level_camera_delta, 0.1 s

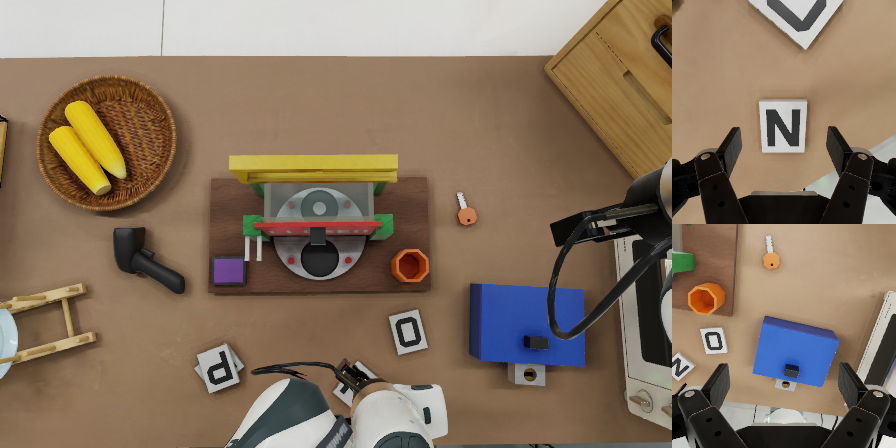R 311 530 59, -1 100 -8, 98 2 17, 88. L 52 803 -184, -2 100 0, 78 2 -63, 77. Camera 870, -1 99 13, 100 1 0

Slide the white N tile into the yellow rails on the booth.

L498510501500500500501
